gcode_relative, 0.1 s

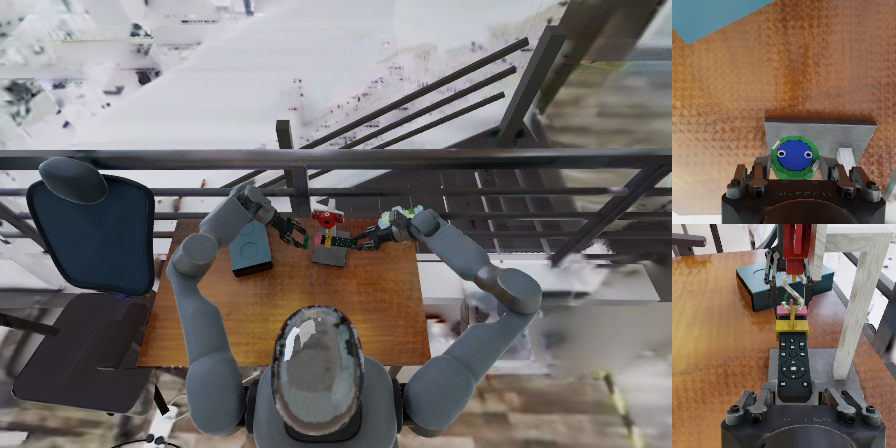R 570 -87 125, 14 77 -63, 98 -19 -2, 37. L 604 91 86, -13 -65 -75, 98 -18 -2, 52. Camera -94 -32 1268, 55 1 -84, -1 -100 -1

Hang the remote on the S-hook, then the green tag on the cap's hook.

T1 G91 G1 X0.0 Y0.0 Z0.0 A0.0 B0.0 C0.0 S0.0
T2 G91 G1 X-0.1 Y-0.9 Z0.0 A0.0 B0.0 C0.0 S10.8
